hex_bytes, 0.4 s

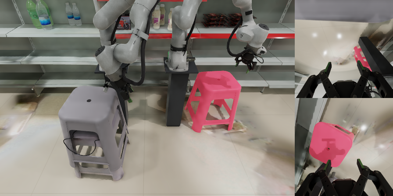R 722 715 1193, -3 99 13, 58 12 -81, 86. L -99 703 849, 41 91 1, 1 -1 100, 86. Camera 1349, 0 64 77, 100 0 0

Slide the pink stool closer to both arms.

C204879F584B7FC6CB000628833B597DF7957AE000
